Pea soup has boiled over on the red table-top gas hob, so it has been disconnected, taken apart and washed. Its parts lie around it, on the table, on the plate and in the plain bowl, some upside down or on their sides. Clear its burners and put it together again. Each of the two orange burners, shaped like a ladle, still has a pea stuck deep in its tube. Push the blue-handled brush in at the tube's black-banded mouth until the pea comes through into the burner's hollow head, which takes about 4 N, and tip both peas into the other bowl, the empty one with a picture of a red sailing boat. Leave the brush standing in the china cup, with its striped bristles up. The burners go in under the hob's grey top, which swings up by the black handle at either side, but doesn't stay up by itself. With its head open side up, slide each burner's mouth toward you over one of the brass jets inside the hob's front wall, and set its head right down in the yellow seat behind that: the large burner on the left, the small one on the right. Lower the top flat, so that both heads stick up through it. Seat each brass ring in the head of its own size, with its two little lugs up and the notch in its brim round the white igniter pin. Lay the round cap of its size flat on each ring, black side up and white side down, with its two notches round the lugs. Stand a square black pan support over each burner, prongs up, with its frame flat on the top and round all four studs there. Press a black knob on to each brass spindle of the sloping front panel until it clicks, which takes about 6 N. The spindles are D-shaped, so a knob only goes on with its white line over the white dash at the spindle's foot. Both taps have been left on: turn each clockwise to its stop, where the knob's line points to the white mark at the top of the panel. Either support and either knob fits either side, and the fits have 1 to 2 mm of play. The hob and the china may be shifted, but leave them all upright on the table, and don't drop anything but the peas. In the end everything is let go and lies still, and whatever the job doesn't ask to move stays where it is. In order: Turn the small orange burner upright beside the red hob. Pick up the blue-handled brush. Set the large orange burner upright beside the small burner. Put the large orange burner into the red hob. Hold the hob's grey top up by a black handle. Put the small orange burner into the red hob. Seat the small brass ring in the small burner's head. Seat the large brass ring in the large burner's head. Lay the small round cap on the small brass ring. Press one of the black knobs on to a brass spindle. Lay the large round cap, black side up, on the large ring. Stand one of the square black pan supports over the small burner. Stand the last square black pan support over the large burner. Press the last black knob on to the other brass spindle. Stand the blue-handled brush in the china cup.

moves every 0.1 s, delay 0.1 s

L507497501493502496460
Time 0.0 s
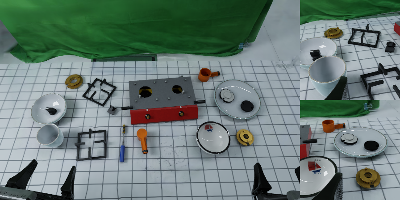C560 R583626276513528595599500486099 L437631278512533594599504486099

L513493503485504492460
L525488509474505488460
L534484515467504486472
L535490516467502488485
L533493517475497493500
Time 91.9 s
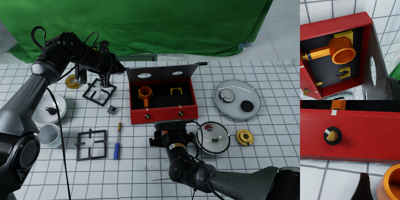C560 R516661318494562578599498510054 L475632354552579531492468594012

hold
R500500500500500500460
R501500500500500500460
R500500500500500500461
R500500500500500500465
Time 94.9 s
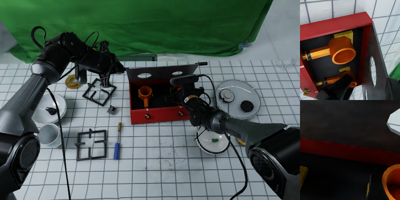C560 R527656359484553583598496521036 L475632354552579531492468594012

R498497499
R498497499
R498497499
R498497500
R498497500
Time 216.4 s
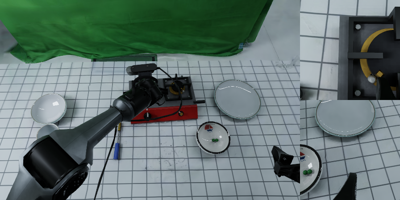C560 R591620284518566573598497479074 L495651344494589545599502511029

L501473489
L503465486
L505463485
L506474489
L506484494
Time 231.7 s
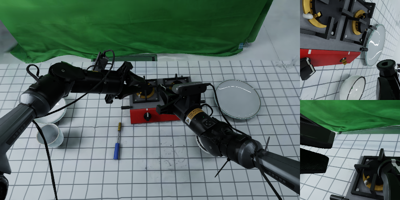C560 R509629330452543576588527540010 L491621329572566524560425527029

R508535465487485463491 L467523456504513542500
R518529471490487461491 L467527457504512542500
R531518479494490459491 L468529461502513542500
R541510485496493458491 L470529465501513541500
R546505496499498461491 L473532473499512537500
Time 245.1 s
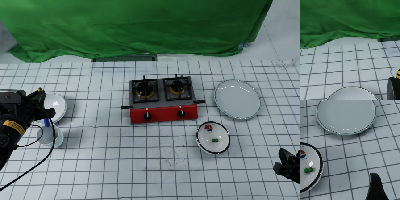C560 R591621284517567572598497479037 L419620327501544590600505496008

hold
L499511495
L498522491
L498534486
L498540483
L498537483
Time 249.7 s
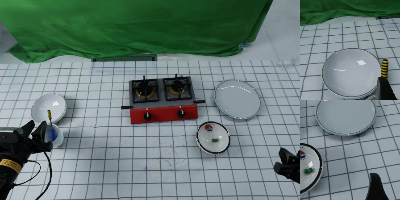C560 R591621284518567572598497479037 L417631307502544590600505496028

hold
hold
hold
hold
hold
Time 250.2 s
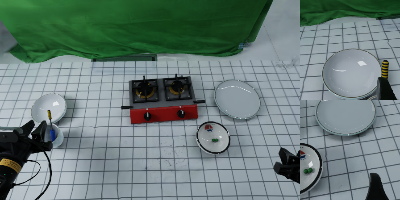C560 R591621284518567572598497479037 L417631307502544590600505496028

done
